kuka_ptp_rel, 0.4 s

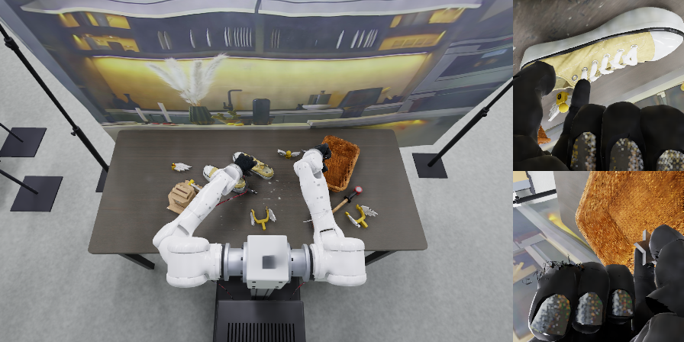R joints -71 -81 77 -95 -121 -11 66, 520 -288 171, -8 -19 -98, -89 45 -2, 7, tips 15 -150 195, 11 -157 188, 2 -128 109, 15 -127 98, 24 -125 89. L joints 67 -63 -47 -87 67 -4 -20, 512 49 99, -5 -40 -92, 98 -19 3, 25, tips -14 144 190, -6 169 186, -18 123 105, -6 123 92, 0 126 80. Camera -151 42 1347, 47 -2 -88, 0 -100 2

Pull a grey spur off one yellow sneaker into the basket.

R: PTP_REL {A1 4.04, A2 3.44, A3 1.85, A4 3.21, A5 1.83, A6 -5.00, A7 -0.98}
R: GRIP(0.0)
L: PTP_REL {A1 2.09, A2 5.21, A3 0.72, A4 -4.52, A5 -0.02, A6 -5.82, A7 4.79}
L: GRIP(28.0)
